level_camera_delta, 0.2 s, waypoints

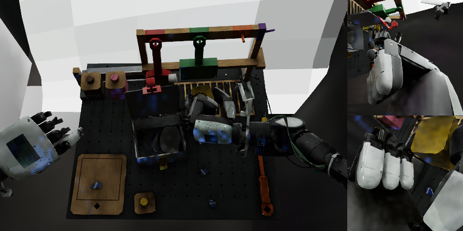R 56 749 407, -17 72 67, 97 -1 26, 47, tips 50 115 76, 54 44 81, 28 80 14, 41 79 -2, 54 79 -14. L -232 629 240, 48 87 12, 77 -49 41, 61, tips 37 -118 76, 38 -31 80, 23 -73 15, 37 -72 0, 53 -72 -12. Camera 851, -2 90 43, 100 2 0

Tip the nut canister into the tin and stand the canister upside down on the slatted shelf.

R498512507501499501453t500500500i500500500 L500500500500500500506t500500500i500499500
